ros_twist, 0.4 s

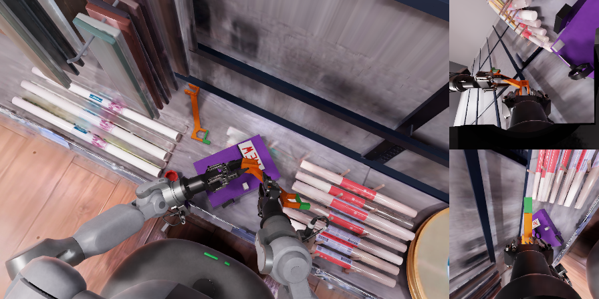R 428 -12 275, 61 40 -68, -70 -14 -70, 34. L 450 54 236, 68 -68 26, 63 37 -68, 33. Camera 181 -19 1291, 26 13 -96, 45 -89 0

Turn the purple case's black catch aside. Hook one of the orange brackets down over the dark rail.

right_twist: {linear: {x: 0.013, y: 0.009, z: -0.014}, angular: {x: 0.00, y: 0.00, z: 0.00}}
right_gripper: {position: 0.030}
left_twist: {linear: {x: 0.000, y: 0.000, z: 0.000}, angular: {x: 0.00, y: 0.00, z: 0.00}}
left_gripper: {position: 0.020}
